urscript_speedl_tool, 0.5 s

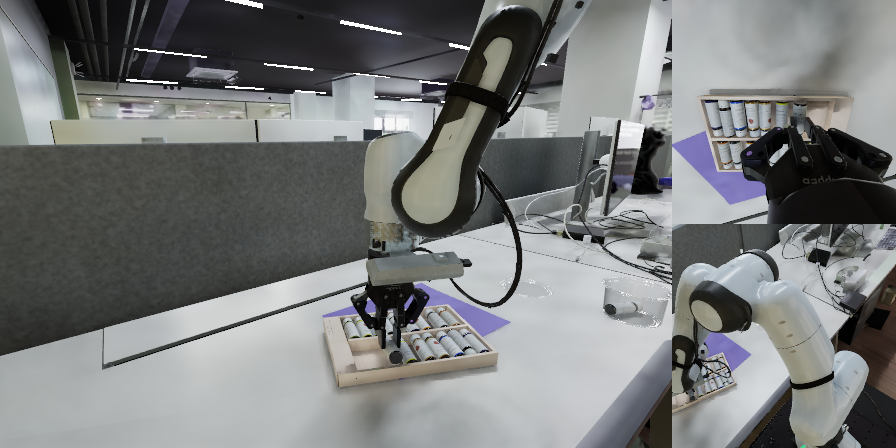R 85 331 520, 0 100 -1, -99 -1 -16, 22. Camera 383, -1 23 97, 100 3 0

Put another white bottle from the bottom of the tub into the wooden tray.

speedl(in_tool([0.001, -0.017, 0.017, 0.00, 0.00, 0.00]), a=5)
rq_move(254)
